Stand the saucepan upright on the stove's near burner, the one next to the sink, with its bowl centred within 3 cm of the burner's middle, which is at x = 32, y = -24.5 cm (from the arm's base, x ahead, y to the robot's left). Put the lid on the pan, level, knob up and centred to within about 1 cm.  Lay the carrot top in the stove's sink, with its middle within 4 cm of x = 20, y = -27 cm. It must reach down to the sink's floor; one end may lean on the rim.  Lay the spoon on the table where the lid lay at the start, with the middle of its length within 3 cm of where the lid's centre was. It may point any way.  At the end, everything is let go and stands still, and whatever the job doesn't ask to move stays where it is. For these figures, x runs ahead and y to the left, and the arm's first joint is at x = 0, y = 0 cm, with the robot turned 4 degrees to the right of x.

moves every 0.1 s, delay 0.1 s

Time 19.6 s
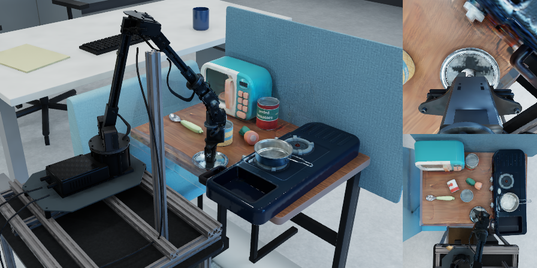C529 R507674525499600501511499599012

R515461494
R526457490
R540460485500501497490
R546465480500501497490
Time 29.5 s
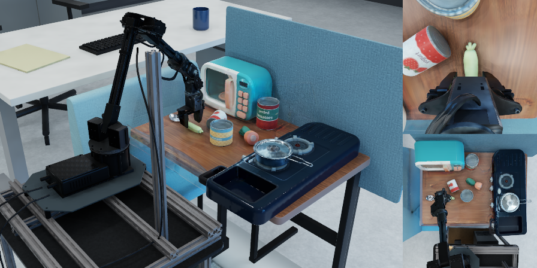C529 R493675576501600504577497564040

R499508498
R499504498
R499502497
R499501497
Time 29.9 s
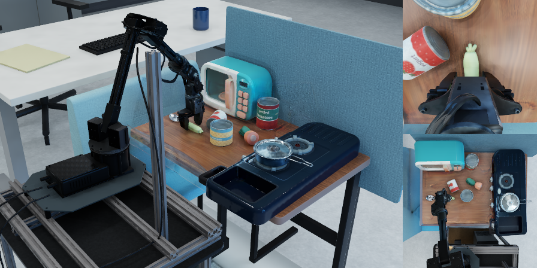C529 R493677576501600504577497564040

R499501499
R499501498
R499501498
hold
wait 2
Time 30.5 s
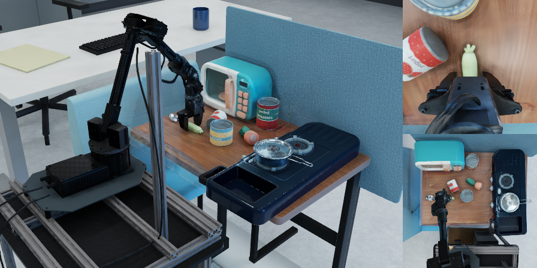C529 R493678575501600503577498564040

hold
R500500500500500500461
R500499501500500499461
R501499500500500499475
R500500500500499500480
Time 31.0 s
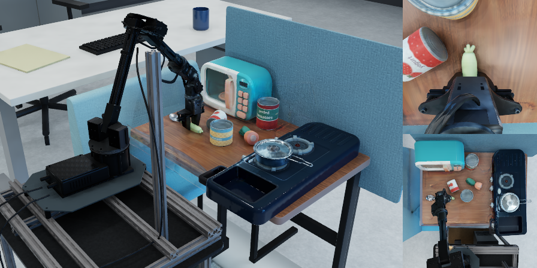C529 R493678576501600503577497563022

R500500500500499500480
R500499500500500500480
R500491500
R501482500
R499475493500497500490
R498469487500495499490
R501471477501495499490
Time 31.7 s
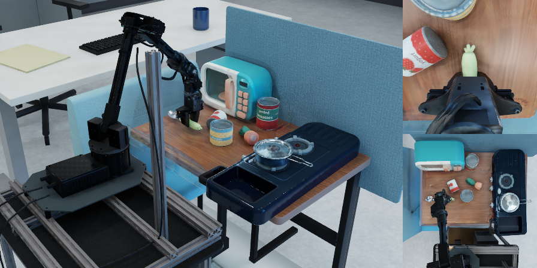C529 R492673574500600502575499566022

R505476470501495500490
R508481469500498500490
R511485468500499500490
R511489466500498500490
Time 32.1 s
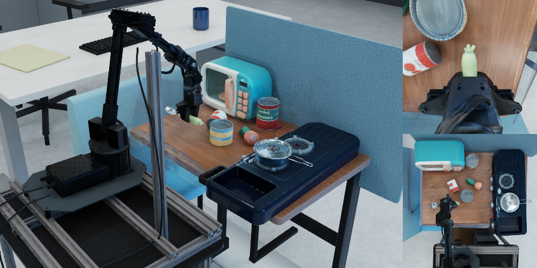C529 R493665564501600502569498572022

R512490464500499500490
R514493463501498500490
R515495463501498500490
R515497463500500500490
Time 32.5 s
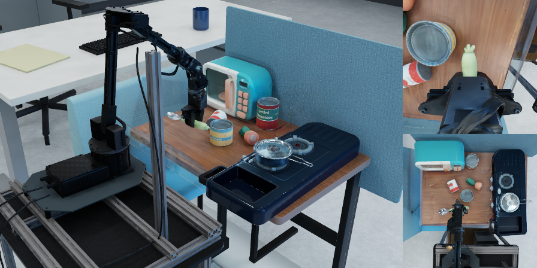C529 R497663550500600501564499577022

R516500464500499499490
R518502464501499499490
R517503465501499499490
R518508467501499500490
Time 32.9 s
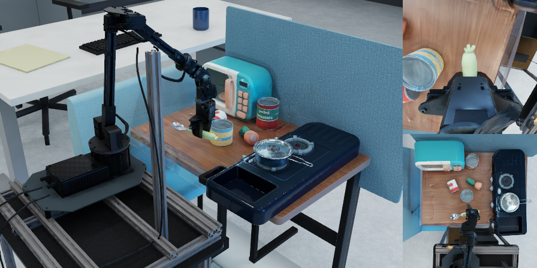C529 R502664537500600501559500580022

R517513470501499500490
R516513473500500500490
R509510481
R508511489500500500490
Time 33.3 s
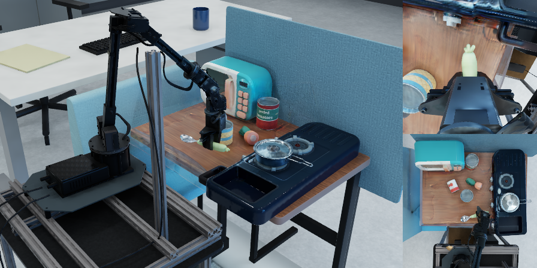C529 R508667527502600501556498583022

R509513494
R507514495500499501490
R506511495
R505508496500499500490
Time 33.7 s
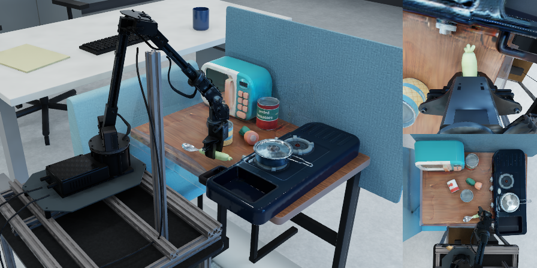C529 R510673525500600501553499584022

R506506497
R506506498
R504506498
R504506498
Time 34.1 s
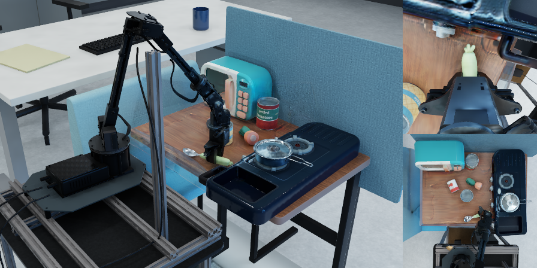C529 R510676524500600500552499585022

R503505499
R502503498
R503500498
R503500498
